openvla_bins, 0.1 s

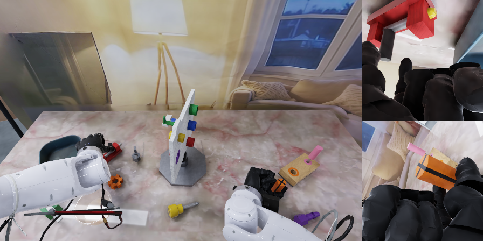R 314 222 646, 86 42 28, -13 72 -68, 20, tips -11 -133 178, -12 -169 181, -18 -134 104, -4 -136 98, 14 -135 95. L -308 106 808, 47 3 88, -79 -44 43, 34, tips 6 131 196, 8 176 184, 1 131 108, 14 131 99, 30 132 94. Camera 720, 0 -71 -71

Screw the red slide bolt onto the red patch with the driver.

128 128 128 128 128 128 1 128 128 128 128 128 128 128 128 128 128 128 128 128 128 128 130 127 131 128 128 128 100 128 128 128 128 128 128 128 128 128 128 128 128 128 128 128
